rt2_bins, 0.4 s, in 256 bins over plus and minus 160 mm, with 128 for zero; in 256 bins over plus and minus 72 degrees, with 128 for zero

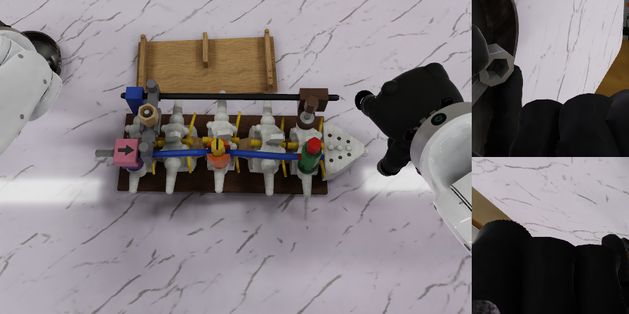R 378 -193 175, -1 0 -100, -100 0 1, 57, tips -35 -101 212, -22 -176 209, -24 -125 103, -9 -127 94, 10 -120 89. L 564 444 37, -20 48 -86, 92 40 1, 19, tips 0 146 193, 2 165 187, -15 136 94, 0 135 82, 16 127 79. Camera 151 -2 700, 35 2 -93, 0 -100 -2

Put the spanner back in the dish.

0 127 65 133 129 128 129 92 128 128 128 128 128 128 128 128 128 128 128 128 128 128 128 128 128 128 128 128 128 255 128 128 128 128 128 128 128 128 128 128 128 128 128 128 128
